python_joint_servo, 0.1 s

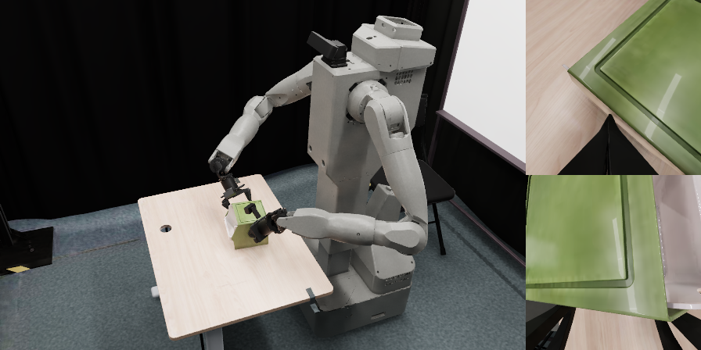R joints -37 -42 63 96 -28 -50 58, 448 -30 78, -30 59 -75, 87 -15 -46, 80. L joints -3 43 -25 -114 13 40 32, 468 132 80, 39 -58 -71, -84 -54 -2, 0. Camera 885 1440 1298, -28 -78 -56, -94 34 0
right.servo_j([-0.644, -0.739, 1.100, 1.682, -0.488, -0.879, 1.019])
right.gripper.move(0.080)
left.servo_j([-0.044, 0.753, -0.434, -1.982, 0.227, 0.696, 0.559])
left.gripper.move(0.000)

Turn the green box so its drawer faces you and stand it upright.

right.servo_j([-0.662, -0.736, 1.116, 1.691, -0.531, -0.858, 0.993])
left.servo_j([-0.044, 0.741, -0.446, -1.996, 0.247, 0.694, 0.585])
